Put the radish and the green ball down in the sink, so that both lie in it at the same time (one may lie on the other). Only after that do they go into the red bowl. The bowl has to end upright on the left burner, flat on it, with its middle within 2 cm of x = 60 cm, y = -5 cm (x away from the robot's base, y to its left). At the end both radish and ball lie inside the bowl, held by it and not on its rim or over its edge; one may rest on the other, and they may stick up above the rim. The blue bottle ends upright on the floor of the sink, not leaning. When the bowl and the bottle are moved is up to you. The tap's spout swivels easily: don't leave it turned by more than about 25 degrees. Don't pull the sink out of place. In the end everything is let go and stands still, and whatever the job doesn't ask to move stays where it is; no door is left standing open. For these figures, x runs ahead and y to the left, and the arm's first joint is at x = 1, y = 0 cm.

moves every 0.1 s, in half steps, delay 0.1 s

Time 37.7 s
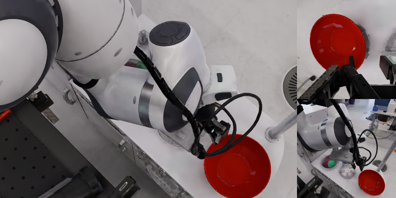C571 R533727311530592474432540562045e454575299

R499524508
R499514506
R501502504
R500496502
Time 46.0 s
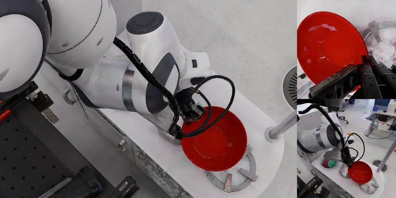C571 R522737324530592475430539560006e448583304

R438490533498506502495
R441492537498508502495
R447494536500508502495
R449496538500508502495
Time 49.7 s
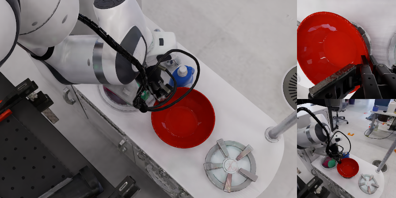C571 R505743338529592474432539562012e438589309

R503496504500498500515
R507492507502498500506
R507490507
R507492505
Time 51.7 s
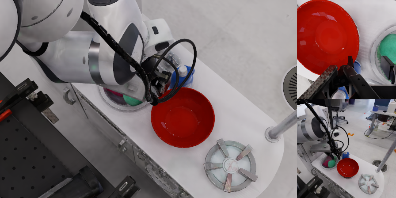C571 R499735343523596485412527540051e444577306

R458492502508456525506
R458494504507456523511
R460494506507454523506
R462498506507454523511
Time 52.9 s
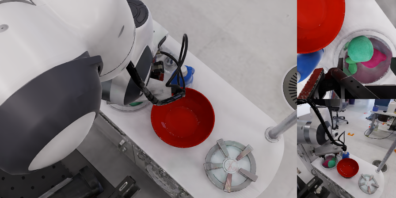C571 R488736346500600501400500490076e463575291

R486540514
R488538514
R490536514
R490534512
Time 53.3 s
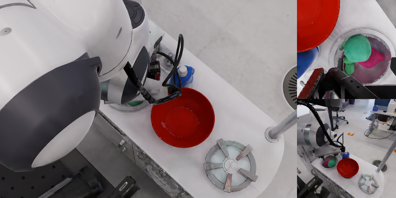C571 R486739347499600501401500489076e462578292

R493530509
R493526507
R495522505
R495520505
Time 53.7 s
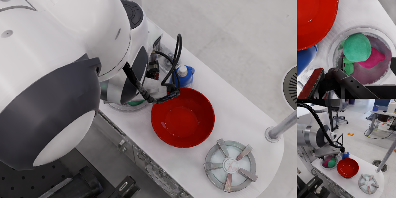C571 R486740348500600501401500489076e462580293

R495518505
R494518503
R494518503
R496514501
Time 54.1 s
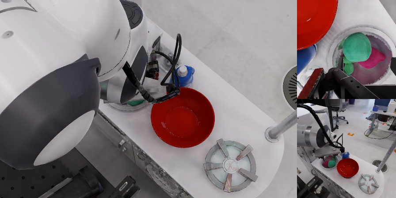C571 R485741348500600501401500489076e462581293

R500508500
hold
R504498499
R504496497
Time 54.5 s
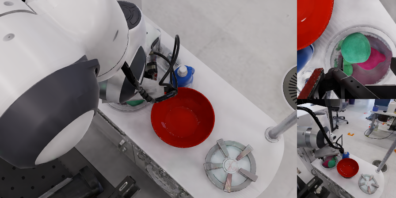C571 R485743349499600500401500490076e461582293

R502496498
R501496496
R501496496
R501496496
R499496496
R500496498
R498496498
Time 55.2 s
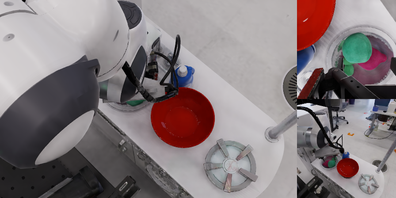C571 R485743349500600500401500490076e462582293

R498496498
R498496498
R498496498
R498496498
R498496498
R498496498
R508508497502484502500
R516518496505468505500
R520534497507462507500
R522550499509464509500
R517572508509476507500
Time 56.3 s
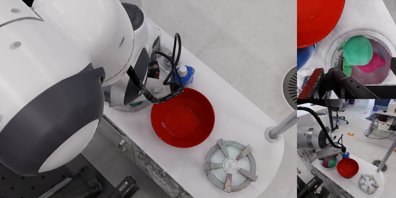C571 R486743347499600500403499477076e463583291

R510588513509486507500
R503592520507492505500
R500590524507496503500
R502570524507498503500
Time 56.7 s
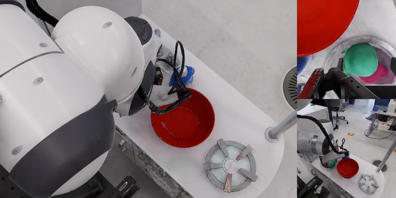C571 R487752346497600501405498470076e465591288

R505550521506498501500
R507532519
R509522517
R506518515
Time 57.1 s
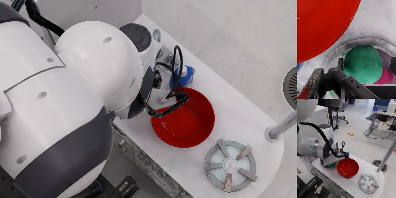C571 R487757347497600502405498470076e464597288

R504518514
R502518512503498504460
R501514508503500504460
R503508504502500502460
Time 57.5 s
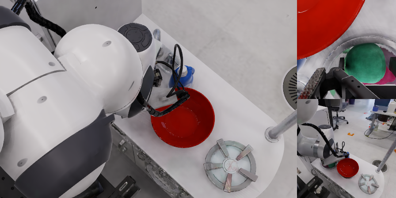C571 R487758348497600503405498469068e464599288

R504504499502502502460
R500500500500502502460
R498498500500502500460
R498496498500500500460
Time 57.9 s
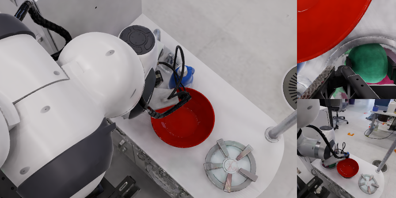C571 R488759349496600504405498469054e465601287

R498496498
R498496498
R498496498
R498496498
R500466498
R499434496
R503392492
R508358487
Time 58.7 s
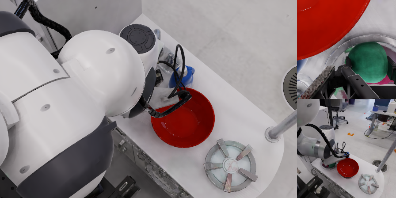C571 R488757349496600504405498469054e465598287

R512336474
R513326464
R502368461
R491412465
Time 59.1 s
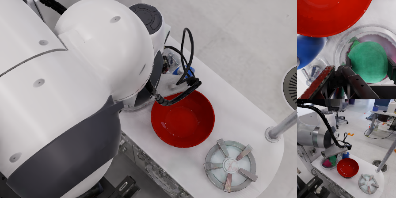C571 R492738350497600505405499468054e468582286

R483454470496504503490
R481478479
R484488486
R491488491
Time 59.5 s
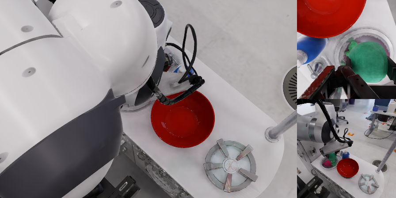C571 R491732347496600504405498468054e469573284

R497486494
R502486498
R504488499
R504494499
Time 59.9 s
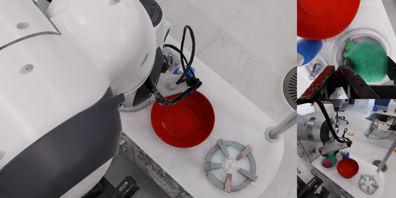C571 R490730346496600504405497470054e469572284

hold
hold
R500506500
R500504502
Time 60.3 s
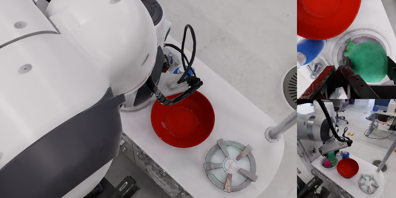C571 R491729345496600504405498470054e469571284

R500504502
R500504502
R500504502
R500504502
R500504502
R500504502
R500504502
R500504502
R500504502
R500504502
R500504502
R503504504
R503502504
R503502504
R503502504
hold
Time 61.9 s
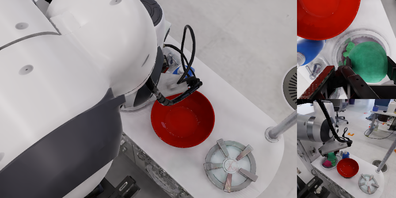C571 R490730345496600504405497470054e469571284

hold
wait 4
R524496486498502498490
R549494473498504498490
R573492459495508497490
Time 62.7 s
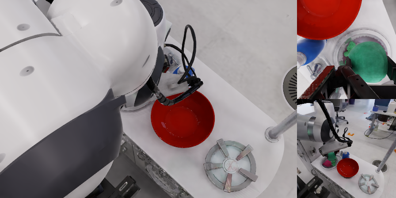C571 R491730346496600504405498470054e469572283

R589492446493508497490
R587492445493506497490
R585496445492506499490
R583502447492508499490
